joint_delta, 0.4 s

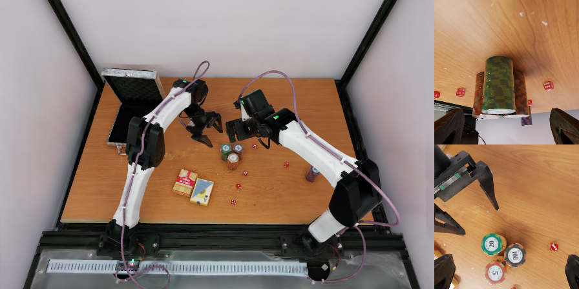R joints 35 90 78 -41 2 13, 348 -71 198, 51 31 -80, 39 -91 -11, 89. L joints -24 140 128 -81 37 -83, 379 18 87, -29 -53 -80, 87 -50 2, 70. Camera -178 1 952, 52 1 -85, 0 -100 -1

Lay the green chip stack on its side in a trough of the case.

L475480422558514470499
